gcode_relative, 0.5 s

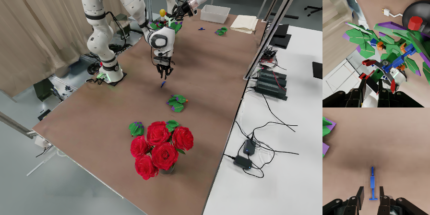R 404 -387 68, 3 -31 -95, -100 -8 0, 32. L 234 45 311, -68 -54 -50, 71 -31 -63, 24. Camera 859 -1159 866, -32 51 -80, 86 50 -3

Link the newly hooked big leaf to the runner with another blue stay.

T1 G91 G1 X0.6 Y-9.8 Z-27.0 A-0.1 B0.0 C0.2 S31.7
